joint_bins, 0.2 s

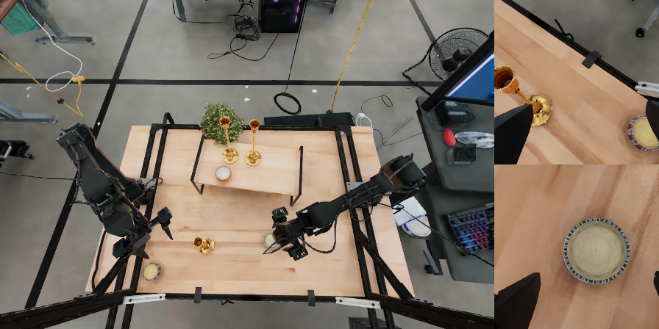R joints 26 99 58 -24 0 2, -161 -110 69, -17 38 -91, 92 40 0, 79. L joints -48 51 46 -41 0 1, -207 285 211, -53 -45 -72, -65 76 0, 79. Camera -252 7 928, 42 1 -91, 2 -100 0

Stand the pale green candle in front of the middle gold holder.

127 134 128 133 128 128 255 128 128 128 128 128 128 255
